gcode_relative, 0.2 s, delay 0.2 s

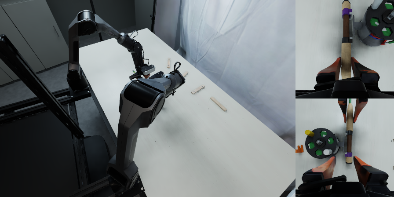R 325 -52 83, -2 41 -91, 100 4 0, 48. L 336 104 34, 2 -42 -91, -100 -3 -1, 26. Camera 14 -423 688, 33 51 -79, 84 -54 1

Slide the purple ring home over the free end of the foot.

T1 G91 G1 X0.0 Y0.0 Z0.0 A0.0 B0.0 C0.0 S48.6
T2 G91 G1 X-4.8 Y-0.9 Z-0.6 A0.1 B0.1 C0.1 S0.0
